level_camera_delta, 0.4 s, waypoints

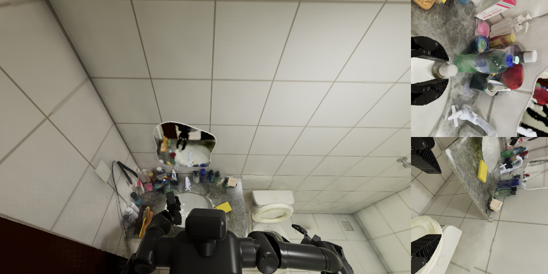R 541 1186 267, -55 44 71, 79 0 61, 105. L -234 1189 471, -27 67 69, 93 0 37, 33. Camera 1309, 1 73 68, 100 -1 0

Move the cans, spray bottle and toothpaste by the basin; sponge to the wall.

R500500500 L564495492501524500467
